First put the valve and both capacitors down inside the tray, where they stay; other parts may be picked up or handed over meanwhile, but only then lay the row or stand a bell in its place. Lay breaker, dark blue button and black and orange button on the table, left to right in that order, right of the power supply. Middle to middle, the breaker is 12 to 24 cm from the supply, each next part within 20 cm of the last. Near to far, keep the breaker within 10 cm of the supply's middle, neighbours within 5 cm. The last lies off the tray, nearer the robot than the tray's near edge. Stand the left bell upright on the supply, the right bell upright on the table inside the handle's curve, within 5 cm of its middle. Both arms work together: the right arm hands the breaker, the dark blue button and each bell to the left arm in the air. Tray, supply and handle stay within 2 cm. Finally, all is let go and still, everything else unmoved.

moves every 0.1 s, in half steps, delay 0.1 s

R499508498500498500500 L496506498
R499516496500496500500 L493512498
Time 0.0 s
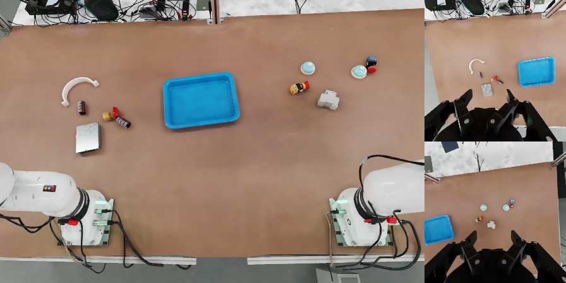C567 R634639428500600508599501489088e629593304 L378638416494600500600506497088e367590300

R498538491500488500500 L482532494500498500500
R495556488500482500500 L472548492
R492574481500472500500 L461564488502494499494
R490584472500468500500 L455574480502494499494
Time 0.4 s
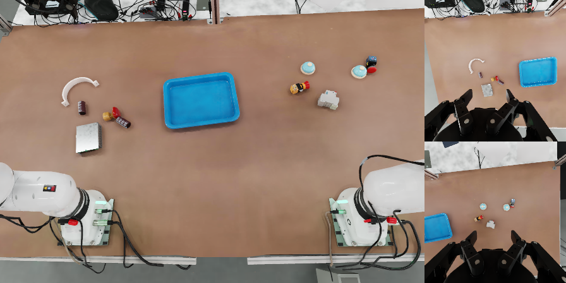C567 R634645428500600507600500493088e629593304 L376643417494600499600506498088e367590300

R489576468501468502500 L455566475503494497495
R488574463501466502500 L456566469503494497495
R488572463503464503500 L456566466503494497495
R488574463503462503500 L456570466505496496495
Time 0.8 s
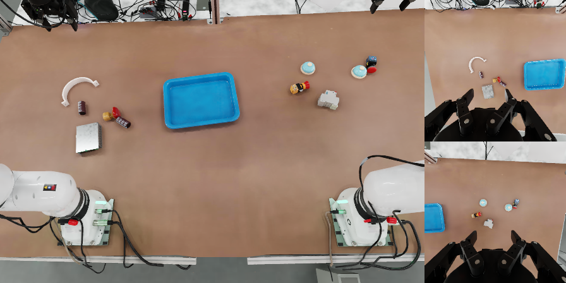C567 R633658425500600505600500509088e629592302 L369655416494600498600506503080e366590298

R486574465503462503500 L455576468505494496495
R485574466503462503500 L453578466505494496495
R485572466503462503500 L455578465505494496500
R484572469503462503500 L456576466505494496495
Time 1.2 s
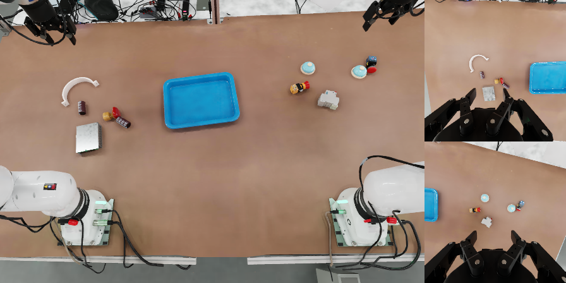C567 R632671422500600504596499527088e629592300 L362668414495600498600505508072e365590295

R486570468503462503500 L457576468505496496495
R487568469501462504500 L459574469505496496495
R487566469501462504500 L457576471505494496500
R487566472503462503500 L458576472505494496500
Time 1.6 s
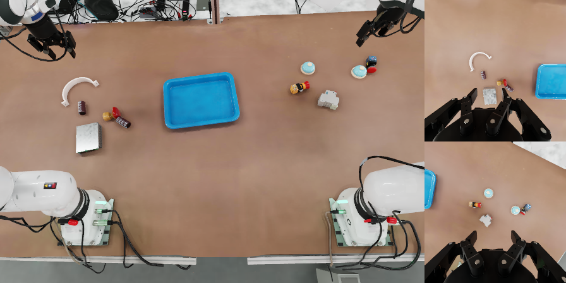C567 R631683419500600502590500544088e629592299 L356681411496600498599505512067e364589294

R485566473503462503500 L460576474503494495500
R485568473503462503500 L461576475503494495500
R487568475503462503500 L464578478503494495500
R488570476501462504500 L465582483503494495500
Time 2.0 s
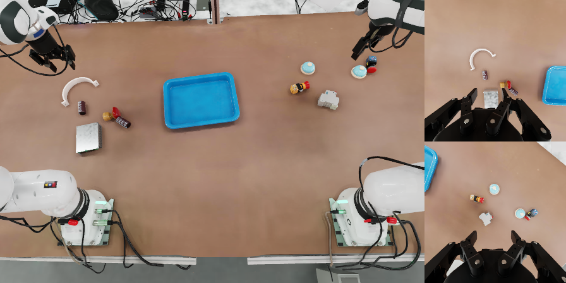C567 R630694415499600501580500560088e629592299 L349694407496600499598504517067e363589294

R489572478500462503500 L466588487502494496500
R489576481500462503500 L467592491502494496500
R489580483501462502500 L468592493502494496500
R487584485501462502500 L468594496502494496500
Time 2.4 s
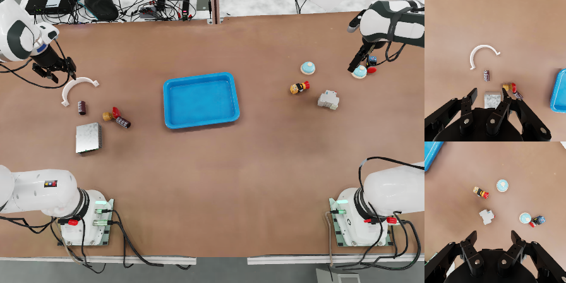C567 R629705412499600500567500574088e629592300 L344706404497600499598503521067e362590297

R489588483501462502500 L469594494502494496500
R490578485501466502500 L473582496502496496500
R492578484501466502500 L473580496502496496500
R491574486501468502500 L476574496
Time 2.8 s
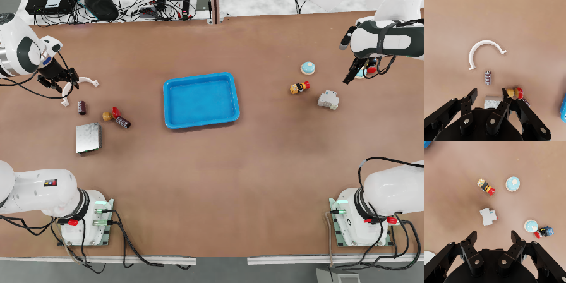C567 R628718409500600500553500585088e629593304 L339720403498600499597502525067e361591303

R493562488501474502500 L480560498502498496500
R492554491501478502500 L483552498
R494546492501480502500 L486544502500498497500
R494540492501482502500 L487538500
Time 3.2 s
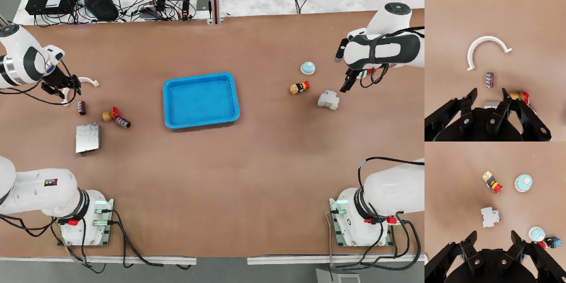C567 R627728406500600499542501591088e628594308 L337729402499600499596501528067e359593309

R493532495501486502500 L488532502
R495526497501488502500 L491528502
R495522497501490502500 L491524502
R496522498501490502500 L493522501503500497500
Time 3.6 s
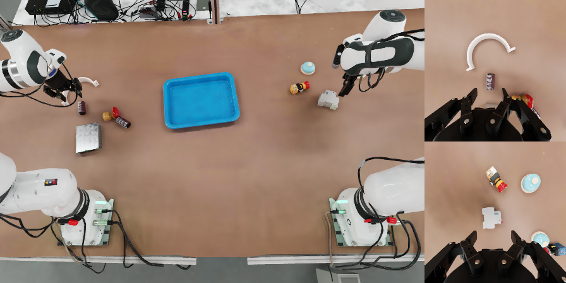C567 R626733405500600499537501593088e628594311 L335734402499600499596502529067e358594313

R496522498503490500500 L493520501
R496518498503492500500 L493516501
R496516498501492502500 L493516501
R496514498501492502500 L493516501
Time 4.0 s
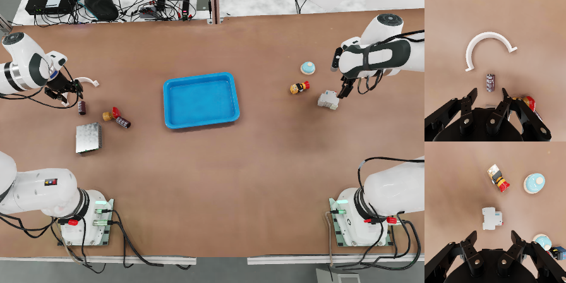C567 R626735405501600499534501594088e628595313 L335737402499600499596501529067e358594314

R497510500501494502500 L494512502
R496508501 L496510501
R496504501 L496506501
R496502501 L496504501
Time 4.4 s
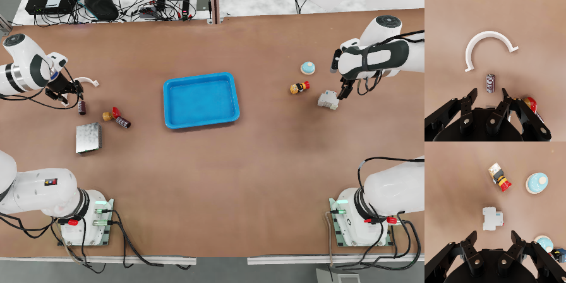C567 R626737404501600498533501594088e628595313 L335738402499600499596501530067e358595315

R497502503 L496502501
R497502503 L496502501
R497502503 L496502501
R496502501
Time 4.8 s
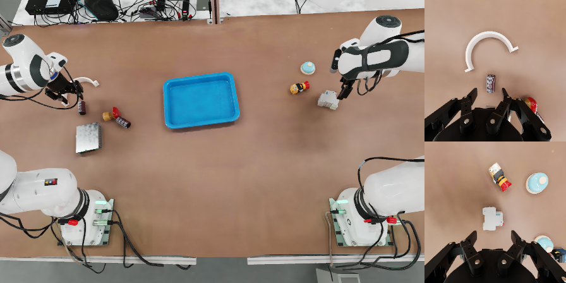C567 R626737404501600498533501594088e628595313 L334738402499600499596501529067e358595315

R496502501
hold
hold
hold
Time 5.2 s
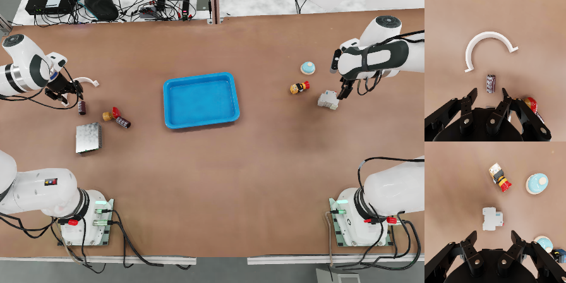C567 R626737405501600499532501595088e628595313 L334738402500600500596501529067e358595315

hold
hold
hold
hold
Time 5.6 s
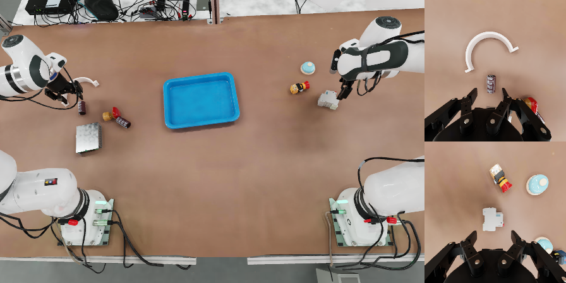C567 R626737404500600499531501595088e628595313 L334738402500600500596500529067e358595315

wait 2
R501502502 L500504500
R501506502 L500508500
R500518500500502500500 L500518500
R499530498 L500528500500502500500
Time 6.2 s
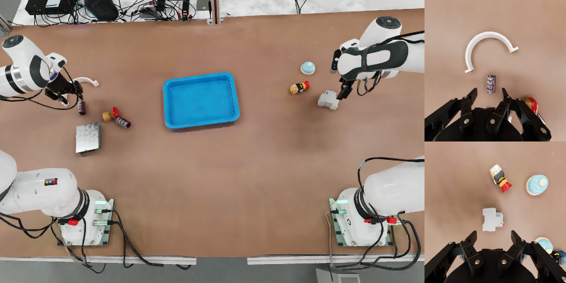C567 R626737405500600499531501595088e627595314 L334739402500600500596500529067e358595316

R499544498500504500500 L500544497500504500500
R499556498 L500554497500506500500
R499560498 L500558497
R497560500 L500558500
